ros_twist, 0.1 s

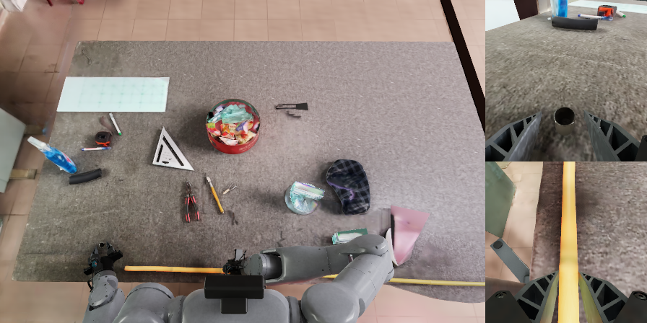R 125 54 25, 1 58 -82, 100 -2 0, 17. L 213 540 12, 75 43 -50, 50 -87 0, 43. Camera 62 -18 1253, 38 1 -92, 1 -100 -1

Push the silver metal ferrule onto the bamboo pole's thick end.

right_twist: {linear: {x: 0.000, y: 0.000, z: 0.000}, angular: {x: 0.00, y: 0.00, z: 0.00}}
right_gripper: {position: 0.000}
left_twist: {linear: {x: 0.004, y: 0.003, z: 0.006}, angular: {x: 0.00, y: 0.00, z: 0.00}}
left_gripper: {position: 0.042}
